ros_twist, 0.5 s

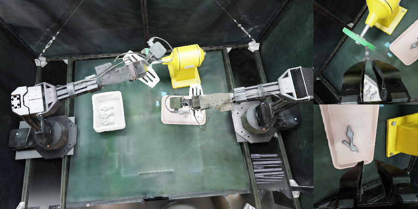R 95 -185 112, 33 1 -94, 94 -1 33, 23. L 200 16 272, 49 -20 -85, -70 -67 -25, 8. Camera -221 -6 1044, 32 -1 -95, -7 -100 -1

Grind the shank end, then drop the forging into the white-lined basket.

right_twist: {linear: {x: -0.011, y: -0.017, z: -0.022}, angular: {x: -0.06, y: 0.44, z: -0.03}}
right_gripper: {position: 0.024}
left_twist: {linear: {x: -0.014, y: -0.019, z: -0.023}, angular: {x: 0.13, y: -0.31, z: 0.43}}
left_gripper: {position: 0.000}
